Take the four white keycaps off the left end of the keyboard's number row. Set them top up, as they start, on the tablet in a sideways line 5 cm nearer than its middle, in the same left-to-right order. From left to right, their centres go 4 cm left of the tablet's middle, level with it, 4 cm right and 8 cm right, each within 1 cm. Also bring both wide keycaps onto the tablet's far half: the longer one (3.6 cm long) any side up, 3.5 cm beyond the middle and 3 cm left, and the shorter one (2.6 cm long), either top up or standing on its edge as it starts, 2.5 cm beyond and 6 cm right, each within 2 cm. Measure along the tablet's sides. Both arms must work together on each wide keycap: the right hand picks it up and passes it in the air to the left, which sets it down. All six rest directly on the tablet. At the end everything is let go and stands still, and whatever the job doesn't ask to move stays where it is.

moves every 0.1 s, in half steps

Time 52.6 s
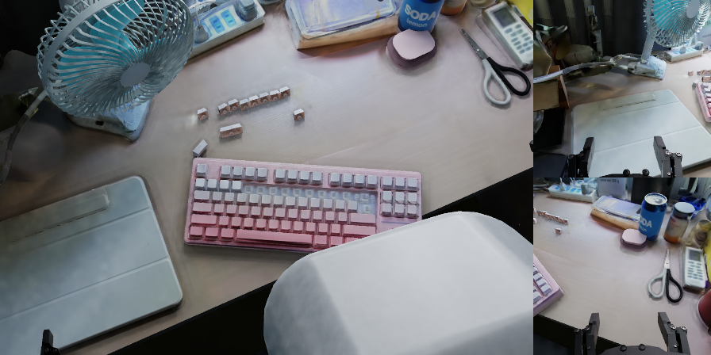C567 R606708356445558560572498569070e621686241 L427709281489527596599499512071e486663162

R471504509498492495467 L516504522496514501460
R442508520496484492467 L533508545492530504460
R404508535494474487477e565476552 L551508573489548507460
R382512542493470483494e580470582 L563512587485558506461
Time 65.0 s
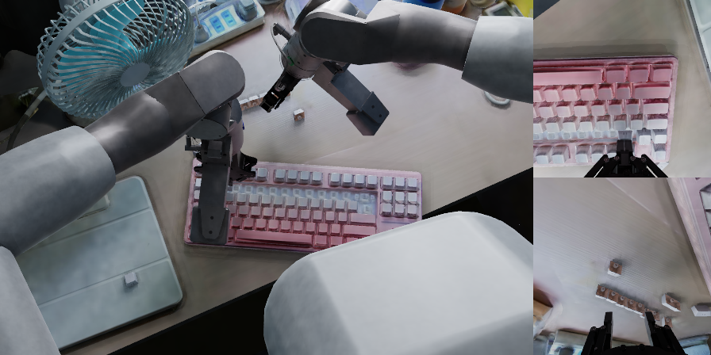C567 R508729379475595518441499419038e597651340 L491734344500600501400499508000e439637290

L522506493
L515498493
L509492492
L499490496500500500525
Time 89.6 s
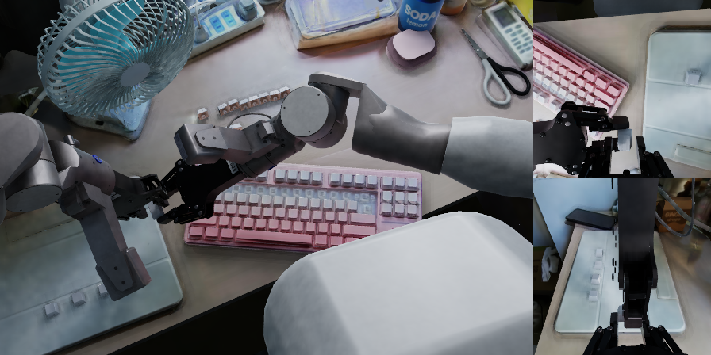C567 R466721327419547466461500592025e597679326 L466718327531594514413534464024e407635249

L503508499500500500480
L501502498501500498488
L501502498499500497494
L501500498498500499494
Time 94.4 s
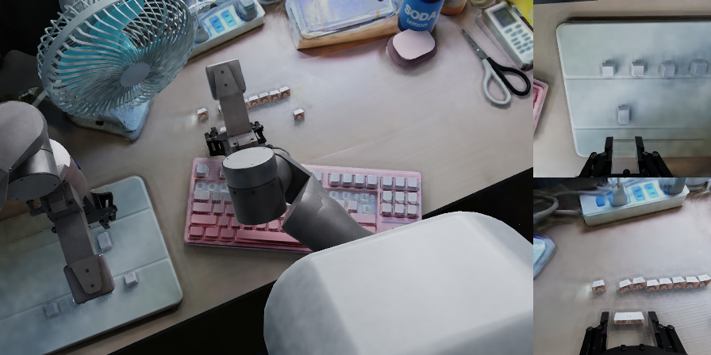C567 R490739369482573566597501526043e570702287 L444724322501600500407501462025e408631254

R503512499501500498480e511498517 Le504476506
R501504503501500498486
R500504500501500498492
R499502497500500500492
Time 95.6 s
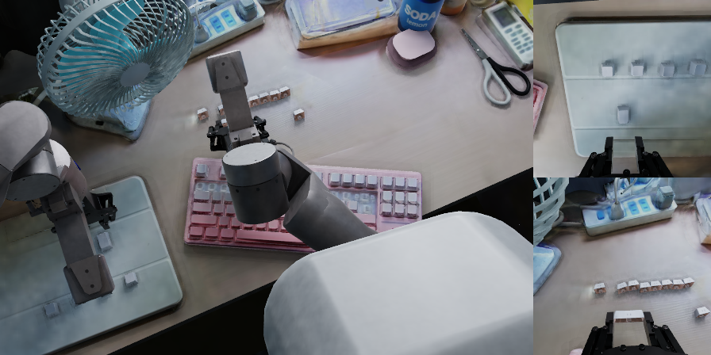C567 R492730368483572567597500525035e570702286 L443724322500600500407500463025e409626255

R501504498
R501504498
R501504498
hold
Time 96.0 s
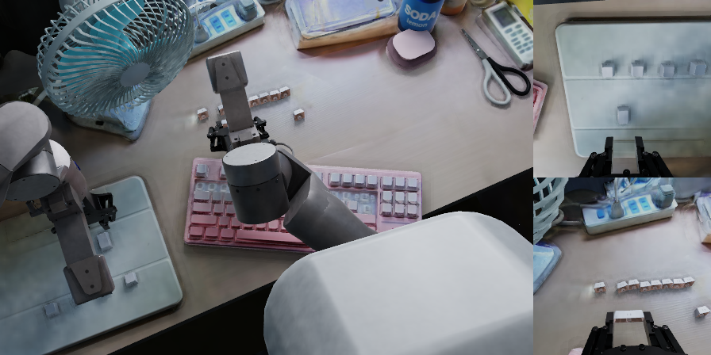C567 R492730368483573566597500525035e571702287 L443724322500600500407500462025e409626255

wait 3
R491480489504486506490 L502486501501502496500
R483460475508474513490 L506472502503502491500
R475436462514460522490 L507452504506502483500
R468422451518450527490 L511438506508504477500
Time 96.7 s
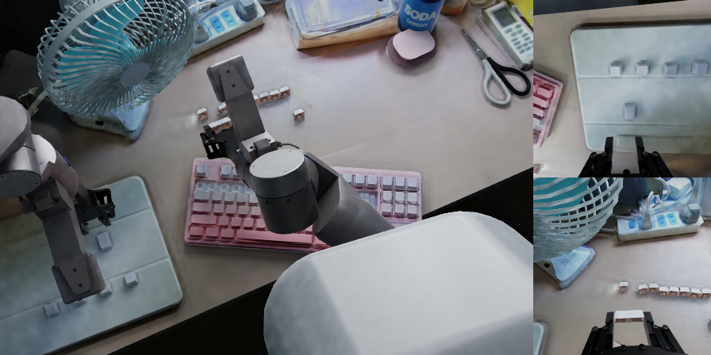C567 R486721362459565564588510547035e583702289 L446718321510599502407510465025e408625251

R471426448520448528490 L512436508511504474500
R471436448522448529490 L514438509512506470500
R473452449522446529490 L514448507511506468500
R475462449522446529490 L511456510511504468500
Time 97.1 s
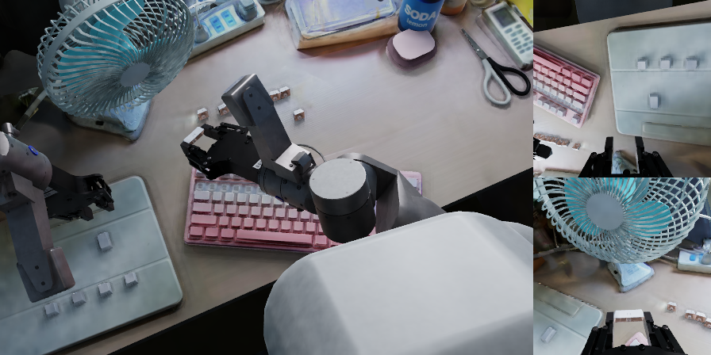C567 R479708350423542548559519579035e604697296 L450706323532594508410533471025e405625244

R476472454521448526490e569462526 L510468508510504470500
R473482450521448526490e544472519 L511474506510504470500
R472494452520448528490 L515478505509506469500
R474502453520448528490 L514482507509506469500
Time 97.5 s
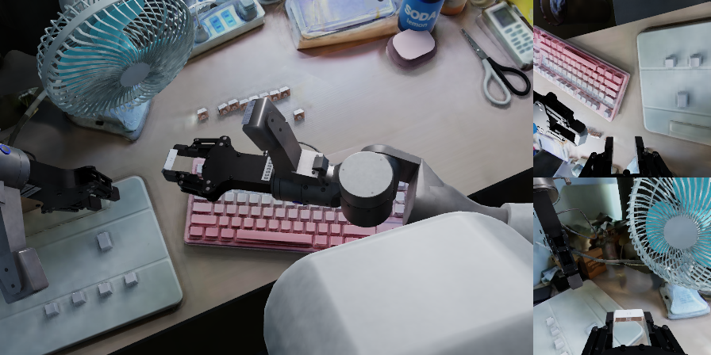C567 R472703337403517516519515597035e612691302 L454700324553584512419555479025e404629240

R473506457521450526490 L516486508509504469500
R471506456521450526490 L519490506509504469500
R472504465516458522490 L520502505505504479500
R475504474512468519490e444514515 L521510505503502486500
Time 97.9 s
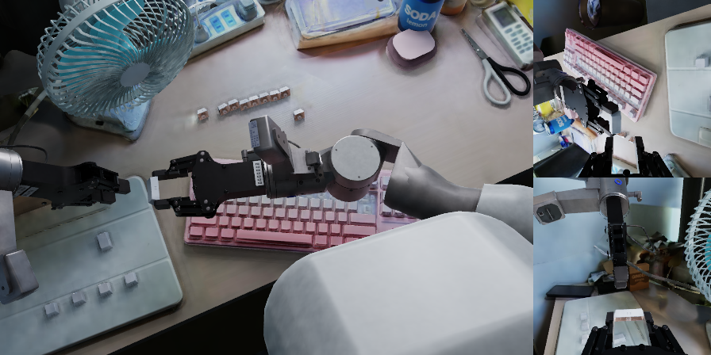C567 R467704328401499483483502599035e606691307 L459698326569571515430570485025e404631241

R483500488507484511490e465510503 L521516505501500492500
R491498501 L518520504
R497494503 L510512501
R497496501 L505506498
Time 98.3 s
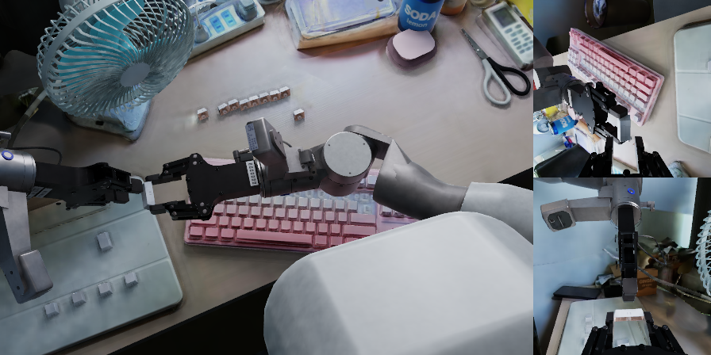C567 R466705327402496479479501598035e602693307 L462700327570570515432572486025e405633242

R497496501 L501504498
L499504497
hold
hold
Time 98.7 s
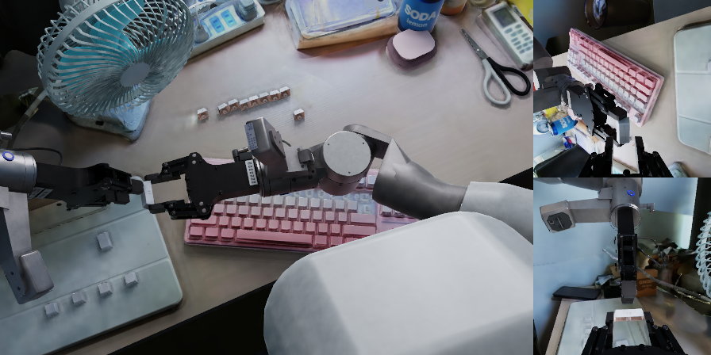C567 R466704327402496479479500598035e602693307 L462701326570570515432572485025e405633242

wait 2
L508508503
L516516503
L522518503
L520518503
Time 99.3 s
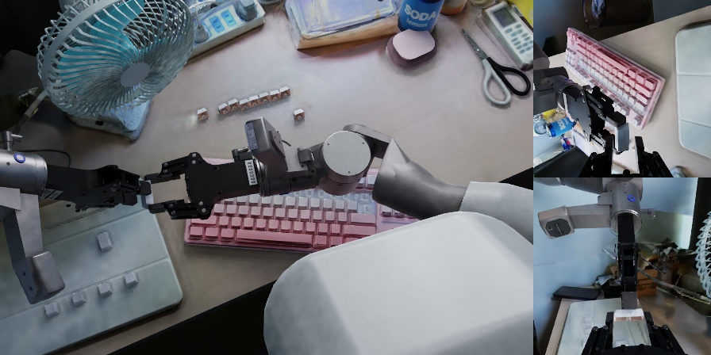C567 R466704327402496479479500598035e602693307 L464704327570570515432572485025e405634243

L512510502500502500483
L506504500500502500483e502490507
L502500501500500500490e501488504
L498500499500500500494
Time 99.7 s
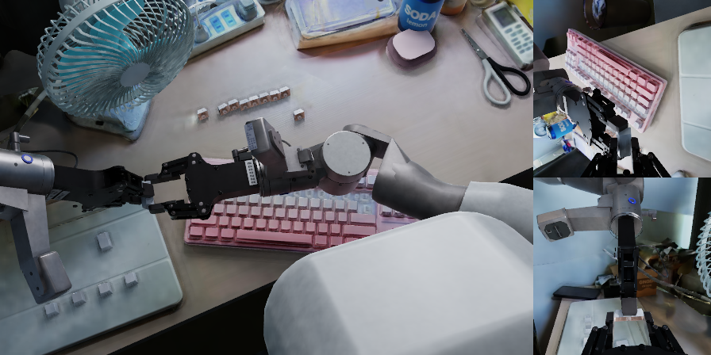C567 R466704327402496479479500598035e602693307 L466704327570570515432572486015e405633244

L498500499500500500494
L500500500500500500494
hold
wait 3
R500500500500500500517
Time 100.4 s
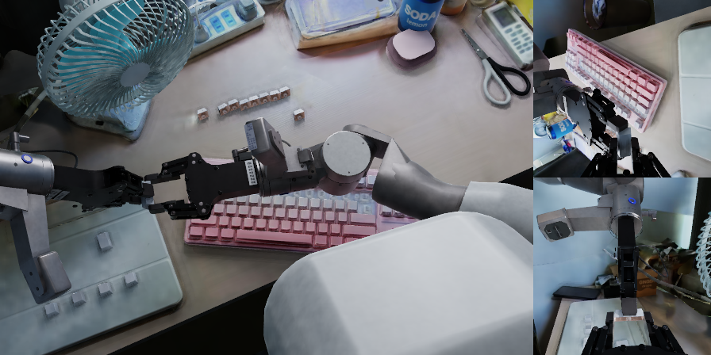C567 R466704327402496479479500598036e602693307 L466704327570570515432572486015e405633244

R500500500500500500517
R500500500500500500513
hold
hold
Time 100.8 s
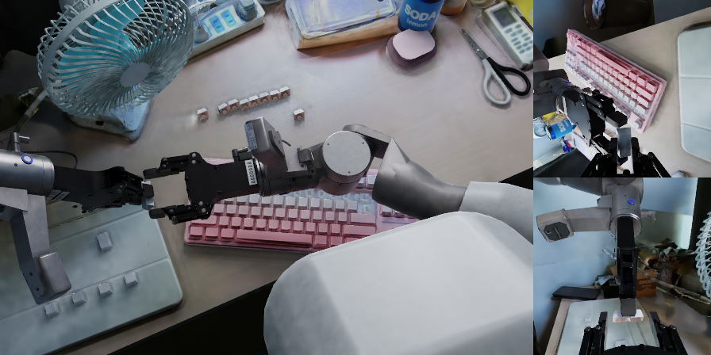C567 R466704327402496479479500598050e603692307 L466705327570570515432572486015e405632244

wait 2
R524504504 L478492497499498504490
R545510509 L456484491497498508490
R577512535 L431508485493494525490
R596508552 L415538482488490540490
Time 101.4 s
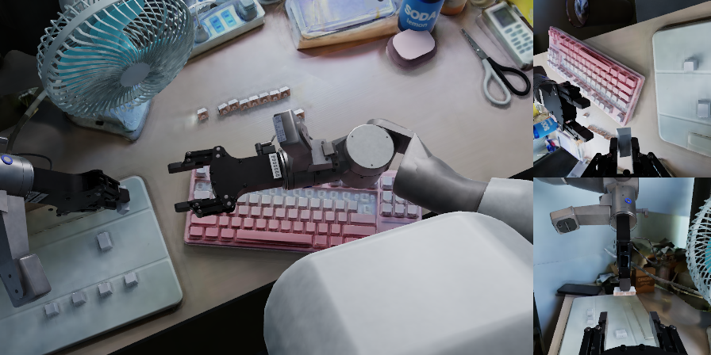C567 R476704331402495479478500598050e609690307 L455706325560579514423561481015e405630242

R604500572 L414554475486490546490
R605500576e546478495 L412558474486490548490
R600498579e536482493 L412560472484490547490
R596498577 L412560474486490548490
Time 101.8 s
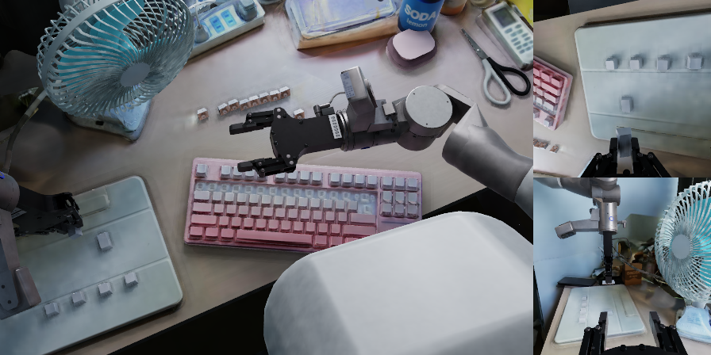C567 R497703345403495478478500598050e618685307 L436719320527596508409529469015e405625242

R584498565 L418562474486492546490
R571496558 L424564474485492544490
R553496543 L453564482488494528490
R543498536 L477566486493498514490
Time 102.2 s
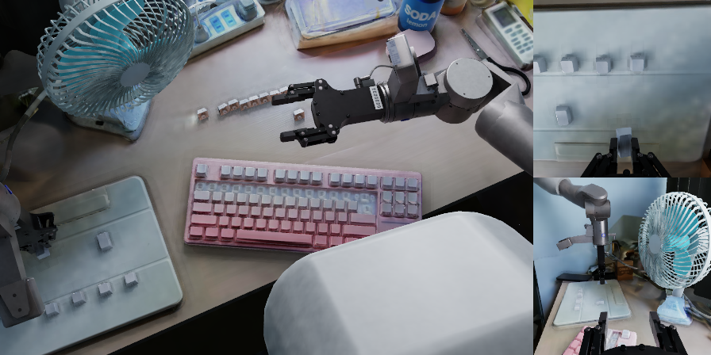C567 R510701355402496479479500598050e622681308 L422731316501600502407502463015e406625247

R523500519 L491554490496498507490
R508502509 L500540494e500530506
L501522498498500499514e498524499
L501510498501500498512
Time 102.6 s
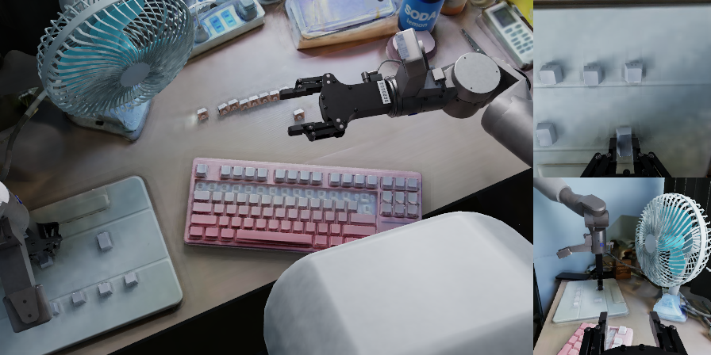C567 R512701357402496479479500598050e622681309 L422738316500600500407500463020e407629249

L500502500501500498509
hold
hold
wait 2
L501472498
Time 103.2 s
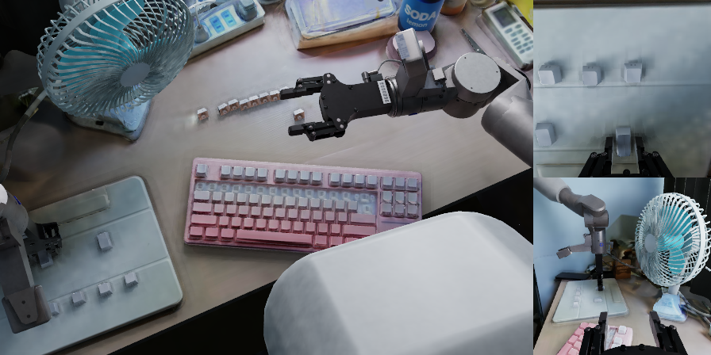C567 R512701357402496479479500598050e622681309 L422737315500600500407500463025e406629248

L500444500
L496428505
L498430506
L499458504
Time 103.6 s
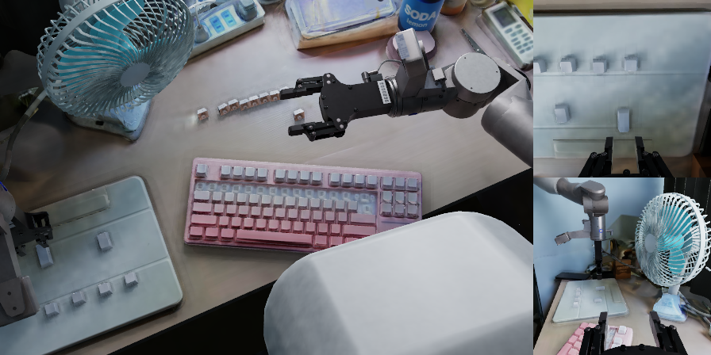C567 R512701357402496479479500598050e622681309 L422725315501600500407500463025e406624245

L497486501
hold
hold
hold
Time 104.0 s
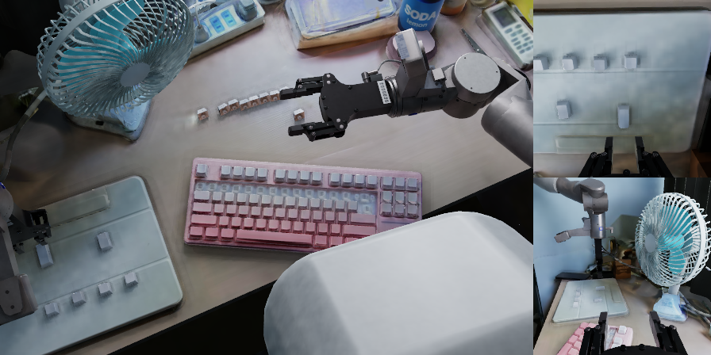C567 R512702357402496479479500598050e622681309 L422724316501600500407501463025e406624245

hold
hold
hold
hold
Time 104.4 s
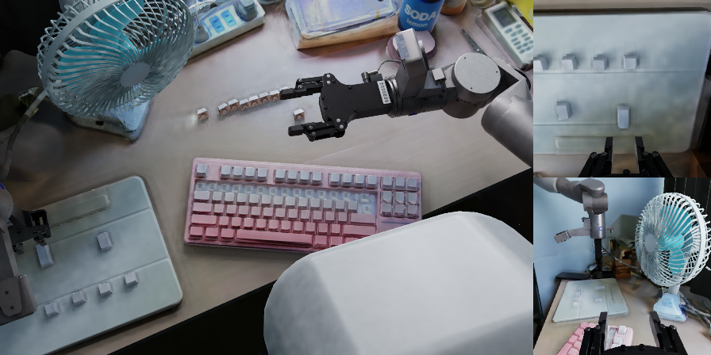C567 R512702357402496479479500598050e622681309 L422724315500600500407500463025e406624245

hold
hold
hold
hold
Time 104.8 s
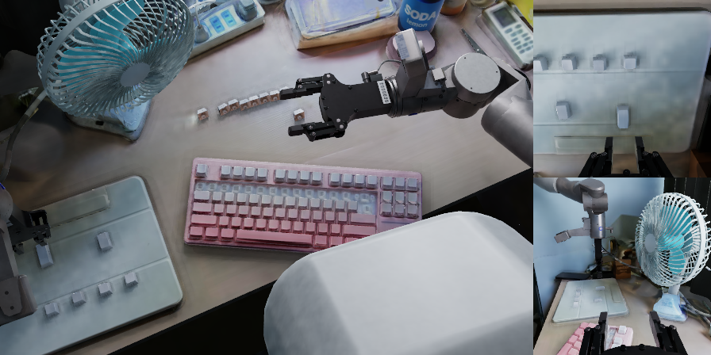C567 R512702357402496479479500598050e622681309 L422724315500600500407500463025e406624244

done
